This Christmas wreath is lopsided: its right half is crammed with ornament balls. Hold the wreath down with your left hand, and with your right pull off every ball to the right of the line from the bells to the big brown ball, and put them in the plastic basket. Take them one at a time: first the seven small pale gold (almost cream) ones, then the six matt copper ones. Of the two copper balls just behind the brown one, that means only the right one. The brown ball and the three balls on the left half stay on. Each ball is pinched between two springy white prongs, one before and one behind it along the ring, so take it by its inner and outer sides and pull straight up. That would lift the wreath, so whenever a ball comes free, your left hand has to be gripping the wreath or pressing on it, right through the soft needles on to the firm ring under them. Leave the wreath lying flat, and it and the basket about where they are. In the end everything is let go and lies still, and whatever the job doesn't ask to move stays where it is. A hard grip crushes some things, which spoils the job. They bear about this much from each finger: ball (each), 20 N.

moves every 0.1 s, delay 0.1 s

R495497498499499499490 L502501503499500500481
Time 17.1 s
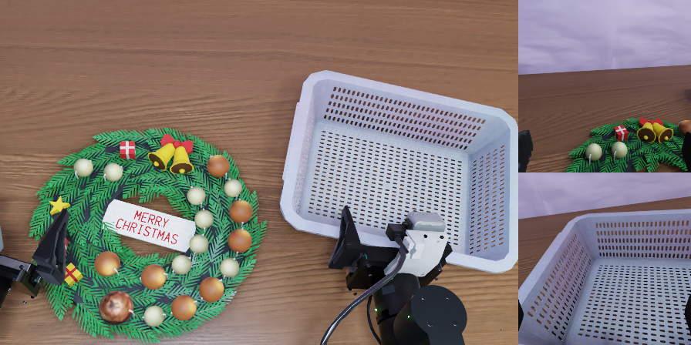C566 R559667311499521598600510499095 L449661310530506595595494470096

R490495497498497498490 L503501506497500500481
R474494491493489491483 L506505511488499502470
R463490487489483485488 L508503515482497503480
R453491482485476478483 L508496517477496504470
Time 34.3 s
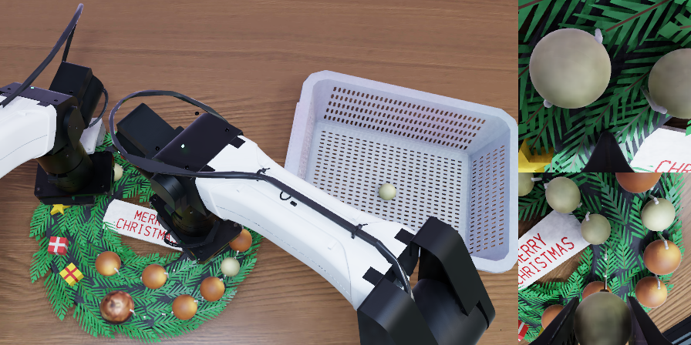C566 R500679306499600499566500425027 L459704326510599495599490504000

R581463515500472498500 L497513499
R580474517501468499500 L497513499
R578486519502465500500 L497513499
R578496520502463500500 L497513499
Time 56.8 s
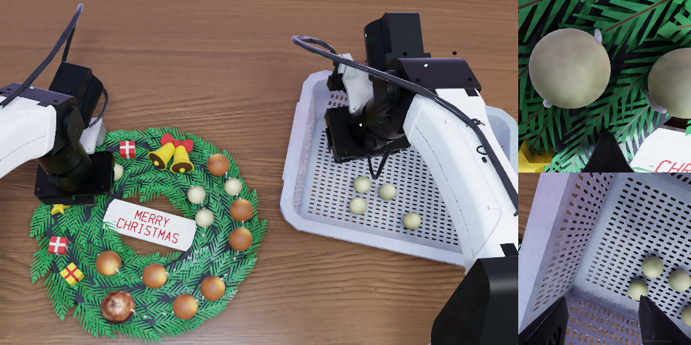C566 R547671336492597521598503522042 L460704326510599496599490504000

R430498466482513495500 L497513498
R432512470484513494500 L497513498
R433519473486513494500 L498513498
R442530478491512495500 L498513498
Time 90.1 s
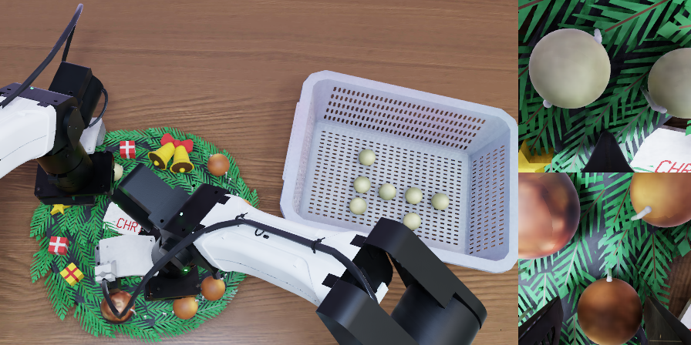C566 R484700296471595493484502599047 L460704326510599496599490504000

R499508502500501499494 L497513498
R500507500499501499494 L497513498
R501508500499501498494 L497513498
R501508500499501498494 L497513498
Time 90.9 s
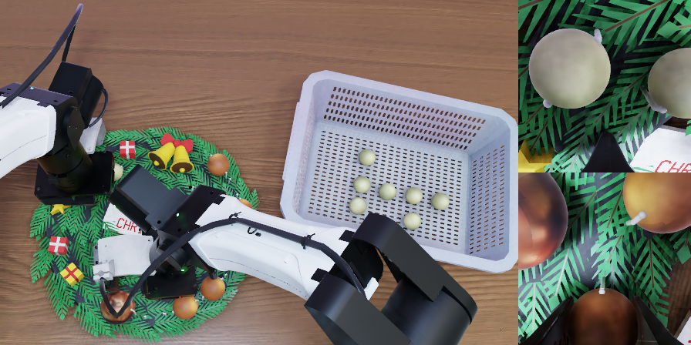C566 R483702296471595494485502599033 L460704326510599496599490504000

R500501500500500500495 L498513498
R499496499500500500507 L497513498
R498491498 L497513498
R499476498 L497513498
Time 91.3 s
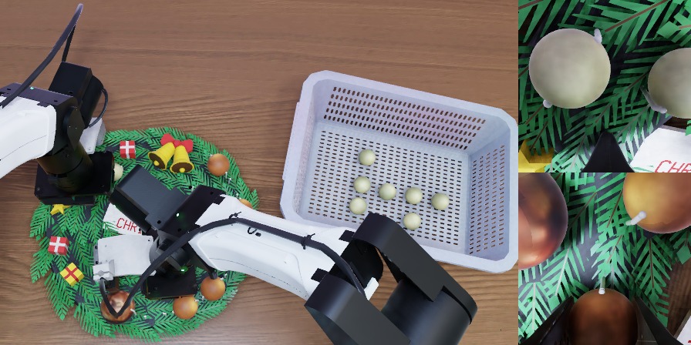C566 R483702296471595494485502599033 L460704326510599496599490504000

R500462499 L497513498
R508440503500502501500 L497513498
R517422506501503502500 L497513498
R540418513503509503500 L497513498
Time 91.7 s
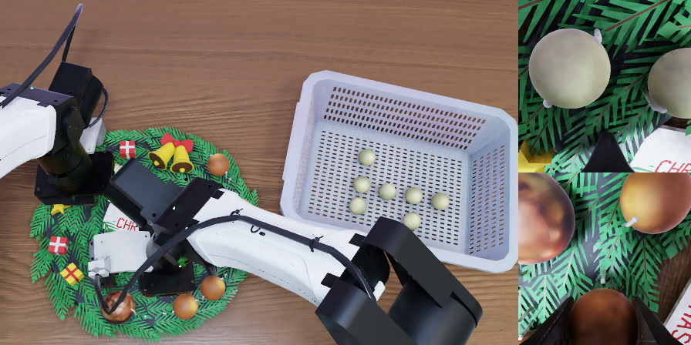C566 R483695296472596494485502599033 L460704326510599496599490504000

R561426518503513502500 L497513498
R579446522503519501500 L498513498
R585459522503521501500 L498513498
R586473522505524502500 L497513498
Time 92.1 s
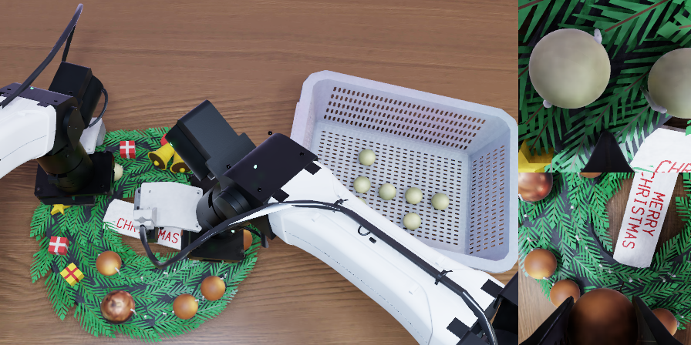C566 R500674305468594504503496600033 L460704326510599496599490504000

R588484520505525502500 L497513498
R586490521506527503500 L497513498
R583492524508528504500 L498513498
R579492526510528505500 L497513498
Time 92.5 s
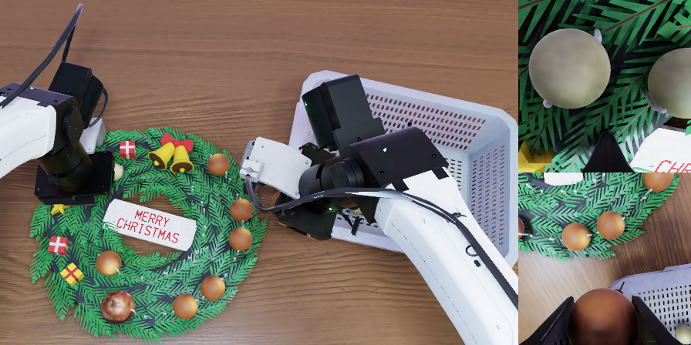C566 R534670316472594521542492591033 L460704326510599496599490504000

R577491529512528506500 L497513498
R575493532513527506500 L497513498
R575495535514526506500 L497513498
R573506538513522505500 L497513498
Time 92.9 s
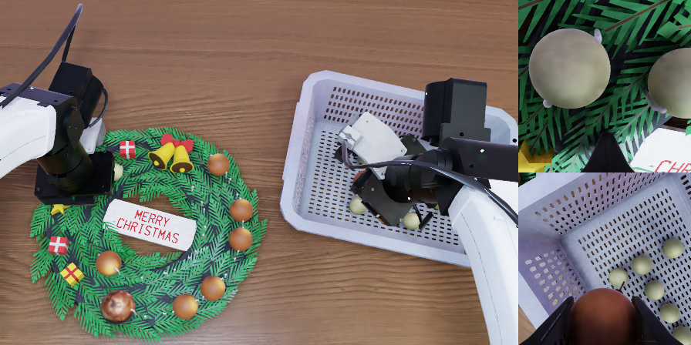C566 R562671325480590538572487568033 L460704326510599496599490504000

R572516540511520505500 L498513498
R564529541511516503500 L498513498
R557536542512513502500 L498513498
R541541539512508501500 L497513498
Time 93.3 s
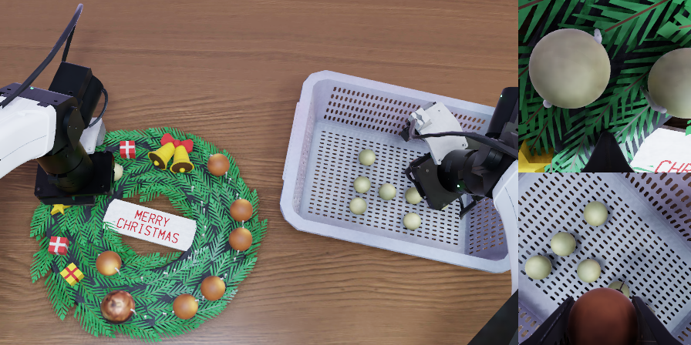C566 R581681334486589544585488552033 L460704326510599496599490504000

R529543535511505501500 L497513498
R516535529510502500500 L497513498
R510527525510501499500 L497513498
R507514521510500499500 L497513498
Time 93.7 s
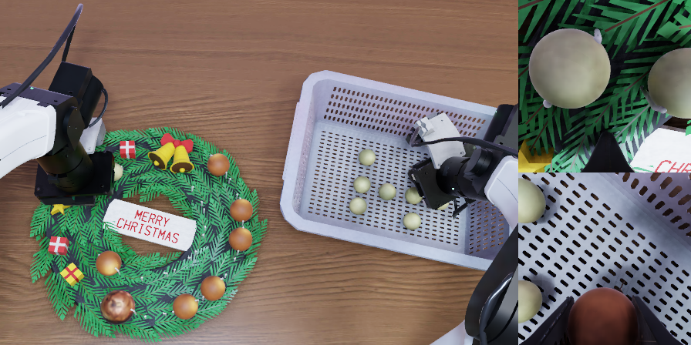C566 R589701341488588546588488546033 L460704326510599496599490504000

R505506518509500499500 L497513498
R504499514507500500500 L497513498
R502495510506500501500 L497513498
R502494506505500501500 L497513498
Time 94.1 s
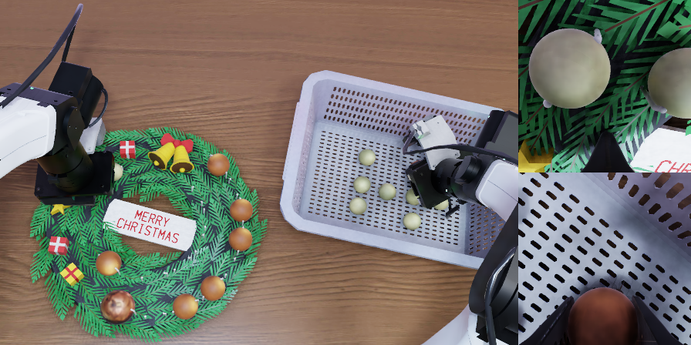C566 R591704344490586550588485545033 L460704326510599496599490504000

R501494505504500501500 L498513498
R500495504503500502500 L498513498
R500495504503500502500 L497513498
R500495503503500502500 L497513498
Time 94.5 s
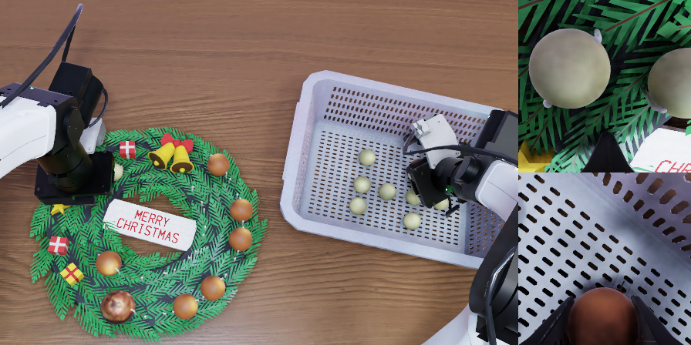C566 R590704344489585551588484545033 L460704326510599496599490504000

R500496503 L497513498
R500497502 L497513498
R500498501 L497513498
L497513498
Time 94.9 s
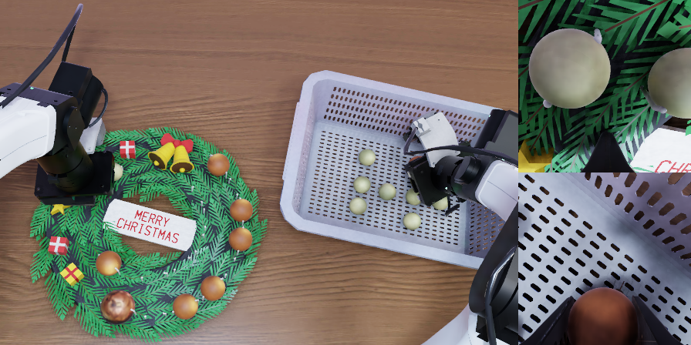C566 R590703345488584553588485545033 L460704326510599496599490504000

L498513498
L498513498
L497513498
L497513498
L497513498
L497513498
L497513498
L497513498
R501498500500500499514 L498513498
R501497500500500499509 L498513498
R501492498500500499505 L497513498
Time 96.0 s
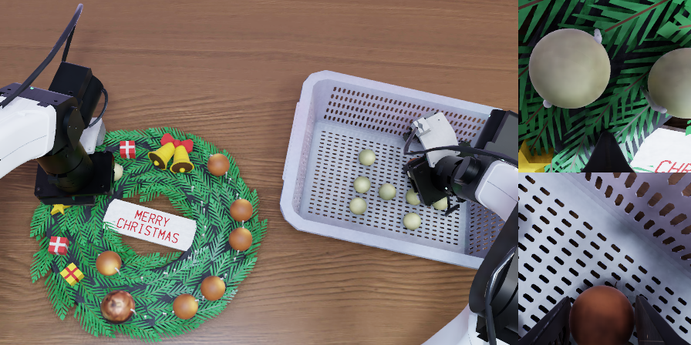C566 R590703345487584553588485545041 L460704326510599496599490504000

R501487496 L497513498
R499470490 L497513498
R497456484 L497513498
R485442474497504501500 L497512498
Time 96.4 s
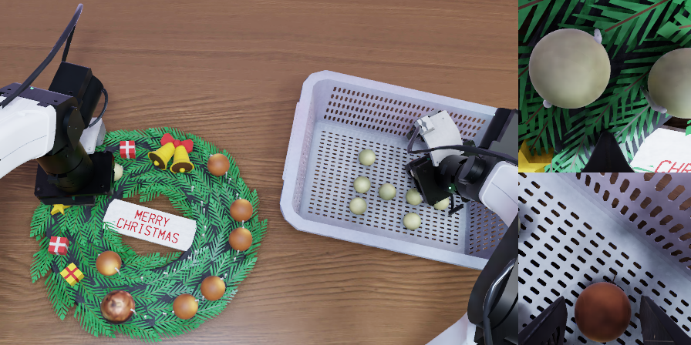C566 R590698344488584554588484544043 L460704326510599496599490504000

R474435466495508502500 L497513498
R457440458490516505507 L498513498
R444449454486523507507 L497513498
R434467450481532510505 L497513498
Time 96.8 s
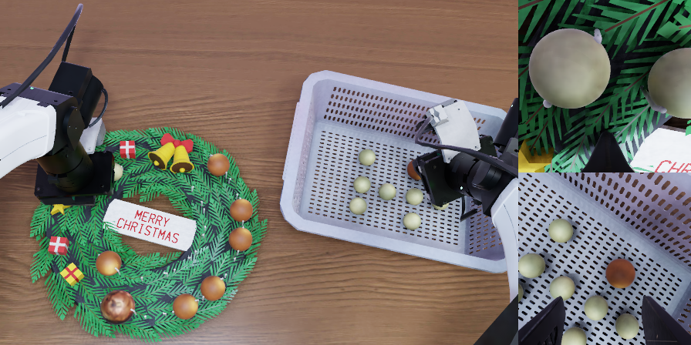C566 R582677335492583555592485537047 L460704326510599496599490504000

R433479448477541511500 L497513498
R434491447475548511500 L498513498
R436495448475554509500 L498513498
R439499449476558508500 L497513498
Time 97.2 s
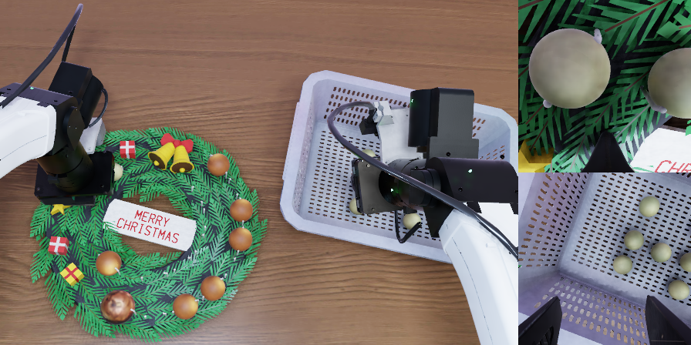C566 R550669319494593537600503508050 L460704326510599496599490504000

R440501451476560506500 L497513498
R438508453477560505500 L497513498
R434512454478558504500 L497513498
R432517454481553502500 L497513498
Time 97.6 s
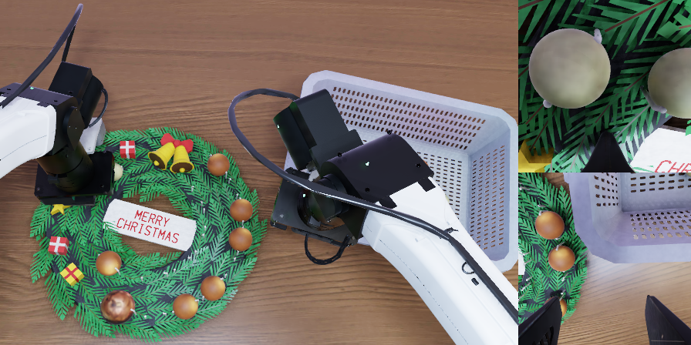C566 R527670305499599515593507463050 L460704326510599496599490504000

R432521457484548502500 L497513498
R438528461489539501500 L498513498
R442533466492531500500 L498513498
R452534476497521500500 L497513498
